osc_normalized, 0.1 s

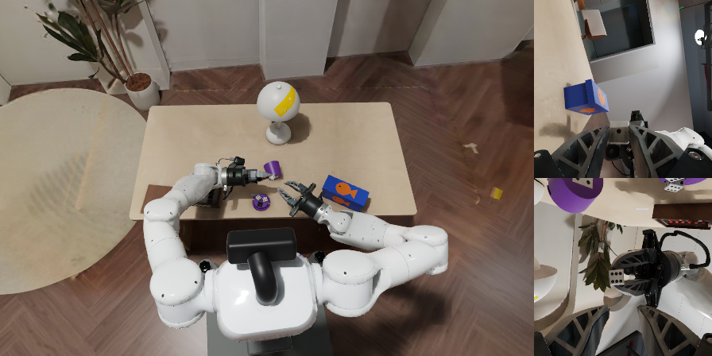R 412 -94 162, 67 74 1, -74 66 -14, 33. L 459 -42 149, -6 -100 1, -24 2 97, 17. Camera -133 0 1251, 47 -3 -88, -6 -100 0

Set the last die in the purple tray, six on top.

[0.014, 0.023, -0.004, -0.014, 0.001, 0.015, 0.20, -0.004, 0.019, 0.007, -0.021, 0.023, 0.009, 0.94]
